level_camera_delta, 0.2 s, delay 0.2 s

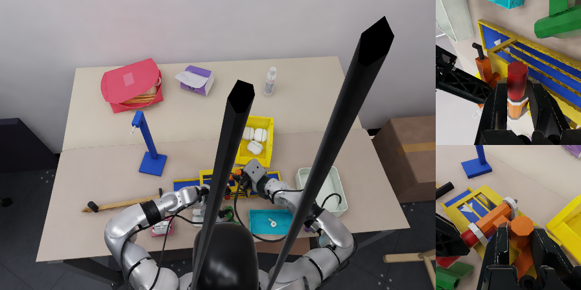R 64 891 402, -67 50 55, 64 0 77, 18. L 32 908 342, 66 68 32, -70 71 -7, 18. Camera 1004, 0 87 49, 100 -1 0

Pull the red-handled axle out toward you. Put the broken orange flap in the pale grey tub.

R500500500500500500488 L503500468500500500488
